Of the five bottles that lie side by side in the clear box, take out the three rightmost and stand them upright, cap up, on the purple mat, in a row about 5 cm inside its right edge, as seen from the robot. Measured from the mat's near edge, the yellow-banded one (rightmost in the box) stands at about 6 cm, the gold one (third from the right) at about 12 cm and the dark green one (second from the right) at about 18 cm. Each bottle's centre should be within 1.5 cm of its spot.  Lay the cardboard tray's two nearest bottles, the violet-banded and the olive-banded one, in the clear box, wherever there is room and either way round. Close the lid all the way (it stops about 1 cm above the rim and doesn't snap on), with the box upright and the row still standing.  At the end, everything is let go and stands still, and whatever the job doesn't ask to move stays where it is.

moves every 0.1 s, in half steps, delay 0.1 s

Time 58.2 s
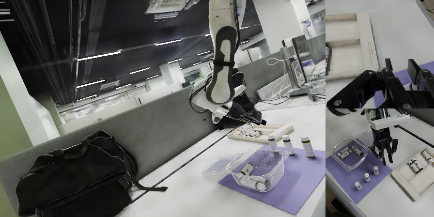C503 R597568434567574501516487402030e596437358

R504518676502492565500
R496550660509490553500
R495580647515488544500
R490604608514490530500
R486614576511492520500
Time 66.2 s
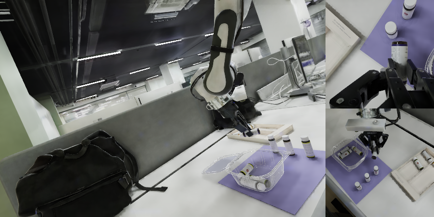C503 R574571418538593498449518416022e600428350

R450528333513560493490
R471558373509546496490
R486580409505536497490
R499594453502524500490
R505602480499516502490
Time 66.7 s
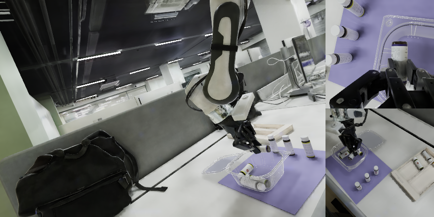C503 R566578394541591495428529437022e595428343

R504586493497510503490
R501568498497506503490
R497548503497504505490
R493534504497504505490
R493522504497504505490
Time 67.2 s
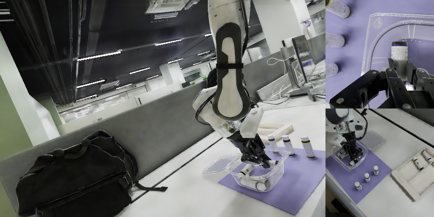C503 R568591392542591493426530439022e589434348

R492514502497504505490
R492510502497504505490
R492508500497504505490
R492508500
R491508498
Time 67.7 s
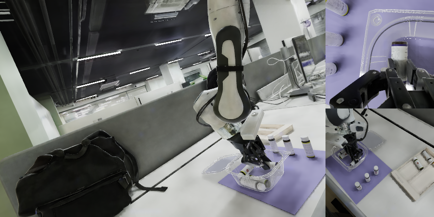C503 R568593393541591493426529440022e588436349

R494508499
R495506497
R495504497
R497502497
R497500497
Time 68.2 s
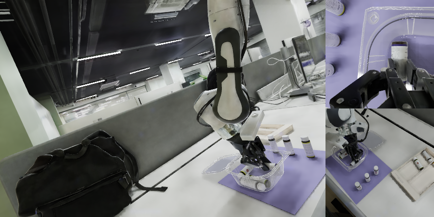C503 R568594393540591492424528441022e588436349

hold
hold
hold
hold
hold
R500498500500500500514
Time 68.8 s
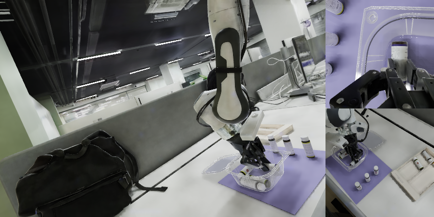C503 R567594392539591491424527440022e588436349

R500498500500500500510
R500498500500500500510
hold
hold
hold
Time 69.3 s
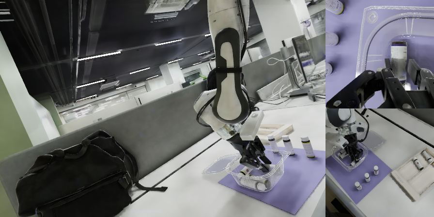C503 R567594393539592492424527440032e588436349

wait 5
R500478498
R497456497
R501412514498494500516
R507374529496488501516
R528382573491476504512
R549404614487466505500
R567442646485452508500
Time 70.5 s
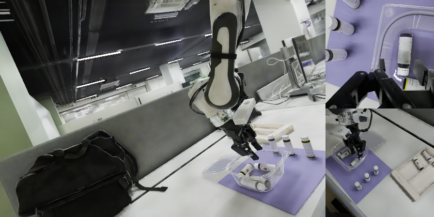C503 R566580399537593493429523434048e594430347

R578472666483442506500
R578492674484434504500
R571504680484428504500
R564512684486424501500
R558518685488424501500
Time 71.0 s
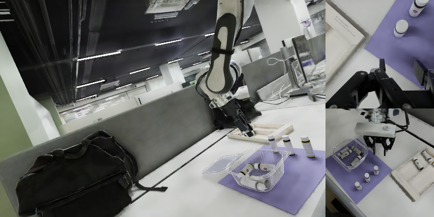C503 R580572429531595495456509411047e603431355

R553522689489426499500
R551524689489428499500
R548534686491436498500
R547542680493444496500
R535568642494460493500
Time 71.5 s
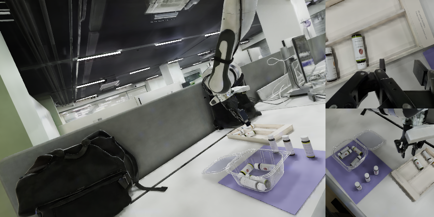C503 R592573462528596501498502400047e607441369

R523590608496472491500
R508590564498484490500
R497580538498490492500
R491552523501492494500
R493526520502494493500
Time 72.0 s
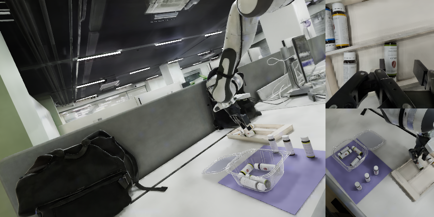C503 R596586476528596502511499401047e608455380

R496508517503496495500
R498502517503496495500
R499502513503496495500
R500504510502496493500
R500506508501498496500
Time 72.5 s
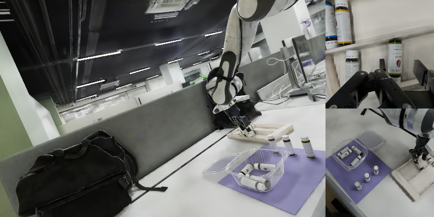C503 R596587477529596503513500401047e608458381

R499506504
R500504502
hold
hold
hold
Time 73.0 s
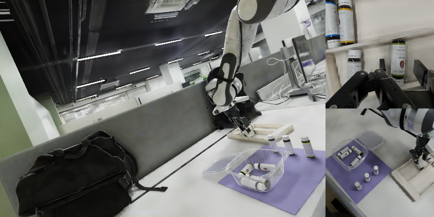C503 R596589478530595504514500401047e608459382

hold
hold
hold
hold
R503508495
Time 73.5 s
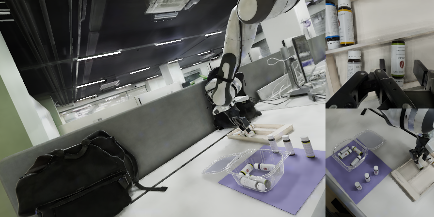C503 R596588478530595504513500401047e608459382

R505516495500498500500
R505526495
R505534495
R503536497
R500538502
R499528506
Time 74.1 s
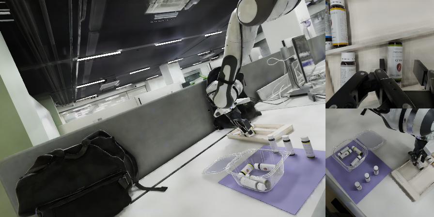C503 R597592476532595502513498401047e607461383

R497520511505496503500
R495512514505496503500
R495506514505498503500
R495506514505498503500
R495506512505498503500
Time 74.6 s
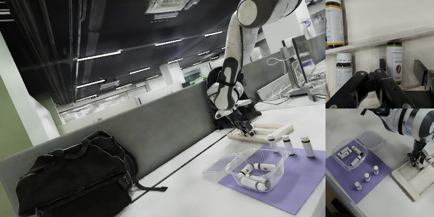C503 R597594476532595502514497401047e607462383

R496506509
R499506506
R501504504
R503500503
R505498503
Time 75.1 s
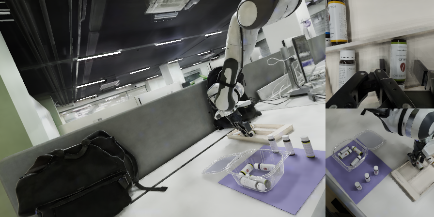C503 R596595477530595504514499401047e607463383

R505498503
R504498501
hold
hold
hold
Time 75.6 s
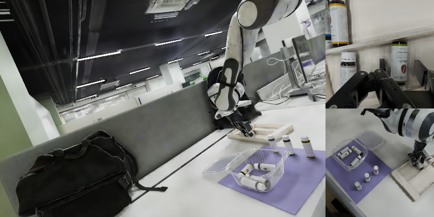C503 R597595478531595504514500401047e607463384

hold
R500500498500500500460
R500500498500500500460
R500500498500500500460
R500500498500500500466
R500500498500500500476
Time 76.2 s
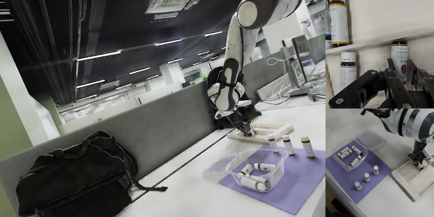C503 R596595478531595504514500401023e607463383

R500500498500500500477
R500500498500500500478
R500500498500500500478
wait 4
R500484498
R500470498
R490428476500506502490
R482390453499512504490
R467372409498524507490
R455372367496532509490
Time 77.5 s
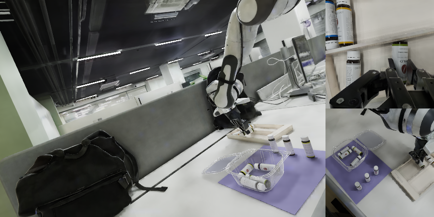C503 R595589478530595506512502401022e607458381

R443394327492542510490
R439416303490550511490
R440444290488556509490
R441462288488560509490
R444472289487562505490
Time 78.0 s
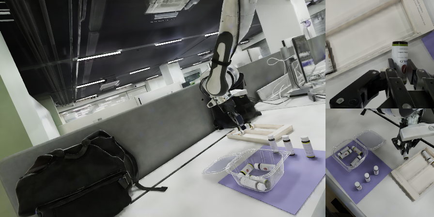C503 R583575454525597499485502401022e606440368

R443476296488564503490
R442476300490566500490
R443476302491566498490
R443478304491562496490
R442480308492560494490
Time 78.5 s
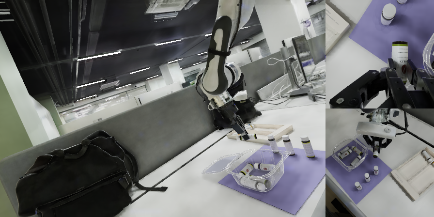C503 R570575420520597486449498414022e604431356

R447492317492552494490
R449506327494548493490
R463534367495536495490
R475560405497528497490
R489574445498518499490
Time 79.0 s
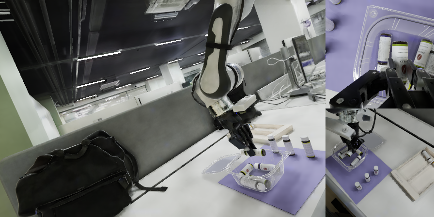C503 R560578391520596478427500432022e601427348

R495584472496512499490
R496572484496508501490
R494558491494508501490
R490540494496506501490
R487526499496506501490
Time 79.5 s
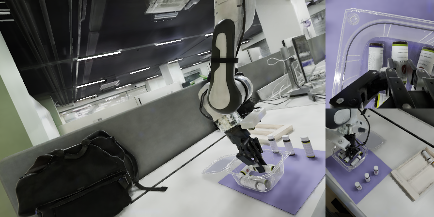C503 R561591386520595477423501436022e595432352

R485514499496504501490
R485508499496504501490
R487504499
R489502499
R489500497
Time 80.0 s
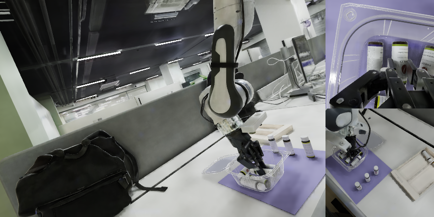C503 R560594386520595477423501436022e594434353

R489500497
R491500496
R493500496
R497500495
R499500494
R501498496
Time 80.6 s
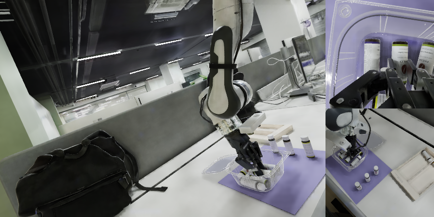C503 R559594386519595476422500437022e594435354

R503496497
R504496499
R504496501
R502498500
hold
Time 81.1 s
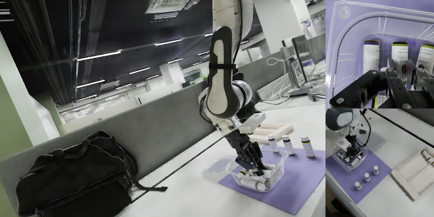C503 R559594386519595475422500438022e594435354

hold
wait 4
R502498501500500500514
R502498501500500500510
R502498501500500500510
hold
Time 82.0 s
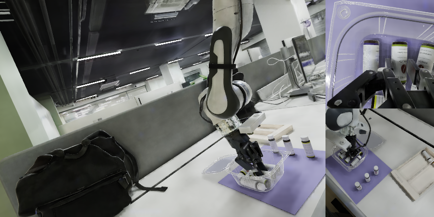C503 R559594386519595475422499437030e594435354

hold
hold
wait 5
R500480500
R500462500
R491416504501500496540
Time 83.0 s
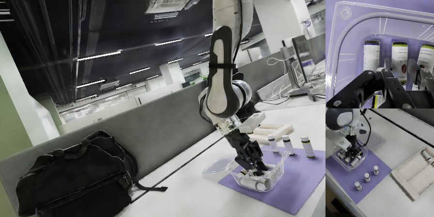C503 R559593386519595475422499437032e594434353

R482378509504498491540
R446386530512496474540
R413408548520494458540
R390450562537492441531
R378488571548490435522
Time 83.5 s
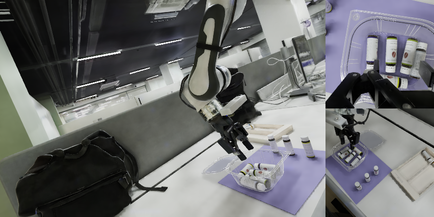C503 R552573390531593478424510435067e595430347

R372518581566488432513
R370534590578486433500
R377552592587484443500
R384564590591482453500
R417588574578484466500
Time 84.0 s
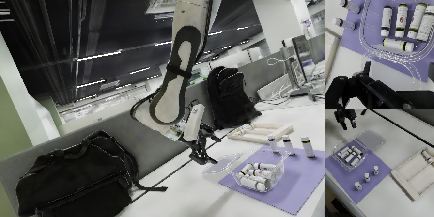C503 R532569400564576515444559442085e573447342

R446606559565486478500
R470598545544490487500
R480580538530494495500
R481548531518496500500
R480524526515496501500
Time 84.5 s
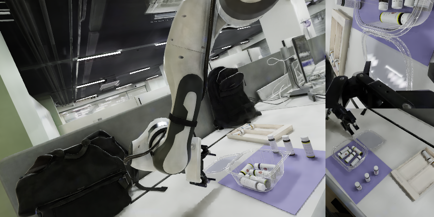C503 R526584405571559538456580459085e560467337

R478512520513496501500
R481512515511496501500
R484514512511496501500
R488516511510496500500
R490518509508496500500
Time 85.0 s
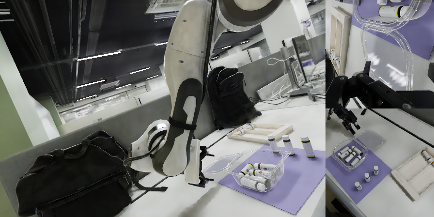C503 R524584407571559540456580461085e559470337

R491514504506496501500
R492508502
R494502501
R497498503
R499498502
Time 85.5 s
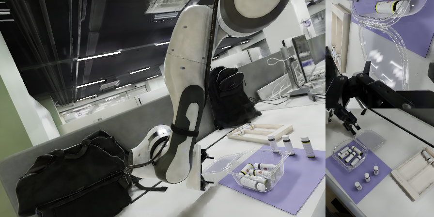C503 R523587408570557543457582463085e558473336

hold
hold
hold
hold
hold
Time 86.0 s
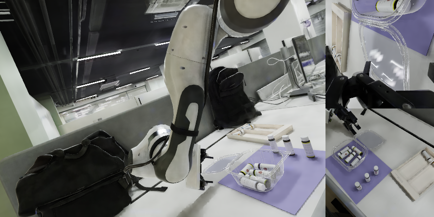C503 R523586408570557543456582463085e558472336

R504500499
R504500499
R506498499
R518500506
R532500513
R545498524
R555494532
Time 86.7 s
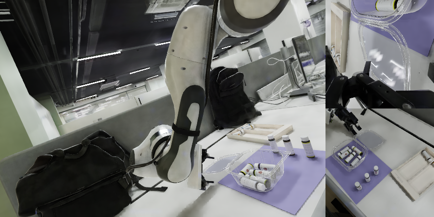C503 R525587409570557543456582463085e559472337

R538466538513512509500
R521440542527524518500
R503410530546542528500
R496392516556554536500
R502384483562566536500
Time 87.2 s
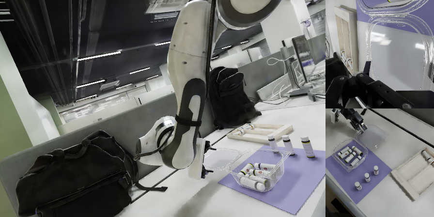C503 R529581419570557543445581481085e561467338

R509380454564574536500
R522390421563580532500
R531400400565582529500
R543422380564582525500
R550440368563584523500
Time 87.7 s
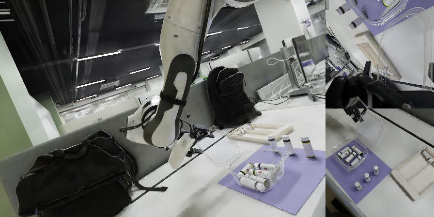C503 R530562413574558535433561541085e563458333

R556462360558580519500
R562478357553576516500
R566496360537562509500
R571510361524548506500
R572528373513532501500
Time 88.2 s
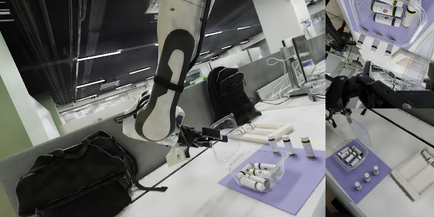C503 R537558391579557521455532583085e565450324

R570544382506522501500
R557556404502512501500
R546564419499508504500
R532560437499506504500
R522554449497506505500
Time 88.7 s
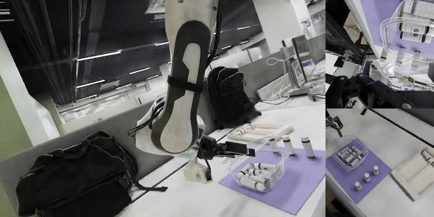C503 R548568374581556516463528589085e567446319

R512534464497506503500
R504520474497506503500
R497510480499506502500
R494508483
R494508483
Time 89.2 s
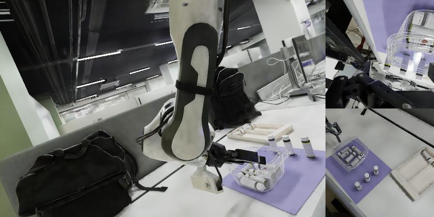C503 R551572371581556516464528589085e567447318

R496508483
R495506487
R496504491
R497502497
hold
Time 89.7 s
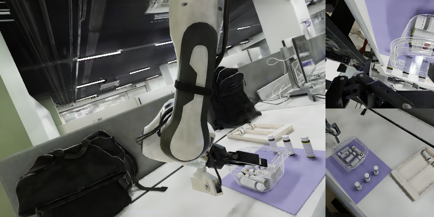C503 R550573369581557514465528589085e567446318

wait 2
R494482499
R489462497
R471432482
R455404470
R454402466
R458414463
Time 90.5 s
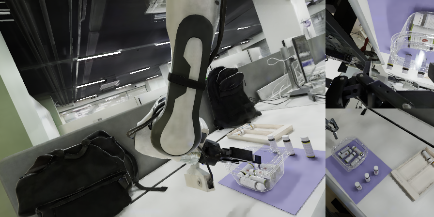C503 R546567367580558514465527590085e567445318

R477442473
R494466483
R504480491
R507484494
R507484494
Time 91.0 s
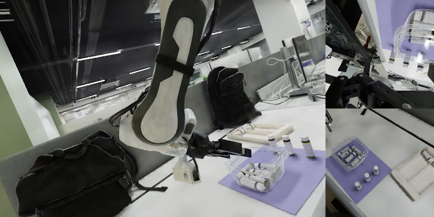C503 R541560364580559514464527589085e569443316

R507484494
R505486495
R501490496
R500492498
R500496498
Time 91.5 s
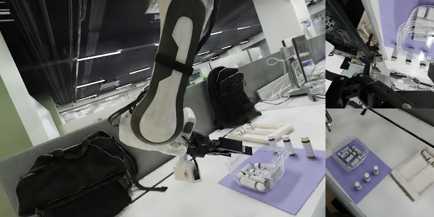C503 R542559364581557513466528590085e569443316

hold
hold
hold
hold
hold
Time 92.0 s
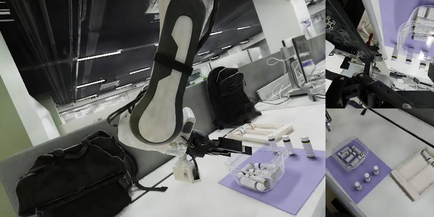C503 R541558363581557513465528590085e569443316

hold
hold
hold
hold
hold
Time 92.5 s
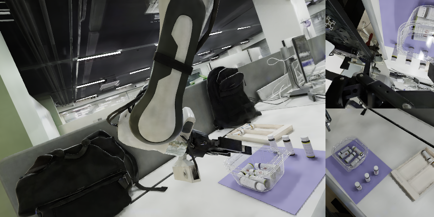C503 R541558363581557513465528590085e569443316

hold
hold
hold
hold
hold
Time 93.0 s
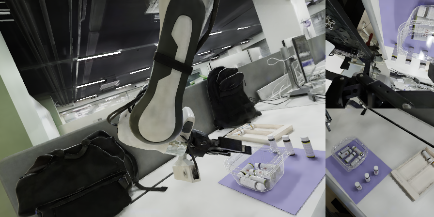C503 R541558364581557513466528590085e569443316

done
